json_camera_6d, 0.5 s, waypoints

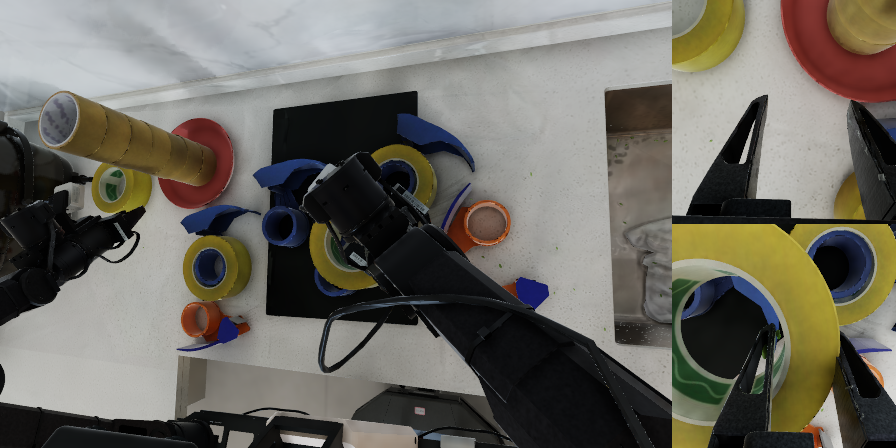R 60 -10 550, 2 -22 97, 63 -75 -18, 31. L -403 -20 781, 20 -48 85, 92 -20 -33, 46. Camera 719, -34 -10 -93
{"right": {"position": [0.060, -0.010, 0.550], "rotation": [-0.776, -0.618, -0.127, 0.630, -0.754, -0.184], "gripper": 0.031}, "left": {"position": [-0.403, -0.020, 0.781], "rotation": [-0.332, -0.851, -0.407, 0.923, -0.204, -0.327], "gripper": 0.046}}

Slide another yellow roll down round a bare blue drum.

{"right": {"position": [0.006, 0.048, 0.633], "rotation": [-0.765, -0.623, -0.163, 0.644, -0.747, -0.165], "gripper": 0.000}, "left": {"position": [-0.467, -0.073, 0.862], "rotation": [-0.342, -0.850, -0.401, 0.921, -0.219, -0.322], "gripper": 0.048}}
